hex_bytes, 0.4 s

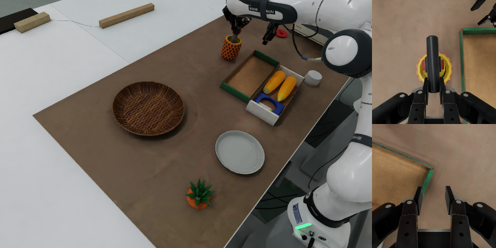R 489 662 1078, -10 99 6, 25 -4 97, 36. L 303 583 1021, 24 93 30, 79 0 -62, 19. Camera 761, 11 79 61, 99 -13 0

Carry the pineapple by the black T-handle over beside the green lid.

97A93C6B695695D3908237F68018027F77F97F0544
